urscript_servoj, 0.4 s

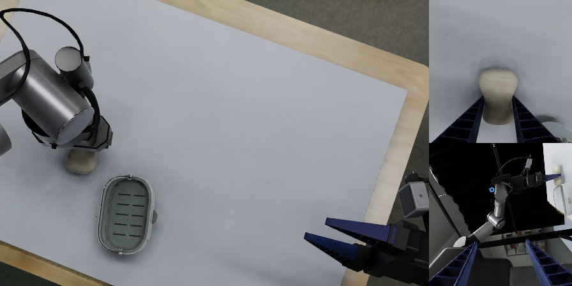R joints -28 -35 41 -42 -152 96 -119, 260 -84 256, 0 99 14, -25 14 -96, 76. L joints -18 44 -32 -81 45 70 52, 275 314 19, 0 0 -100, 26 -97 0, 44. Camera 160 29 1125, 18 7 -98, 36 -93 0
servoj([-0.4893, -0.6050, 0.7168, -0.7414, -2.6512, 1.6812, -2.0748]) # right
rq_move(67) # right
servoj([-0.3120, 0.7624, -0.5647, -1.4147, 0.7877, 1.2279, 0.9067]) # left
rq_move(146) # left

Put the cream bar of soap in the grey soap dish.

rq_move(66) # right
servoj([-0.2586, 0.9022, -0.4883, -1.7442, 0.8602, 1.4016, 0.7831]) # left
rq_move(182) # left
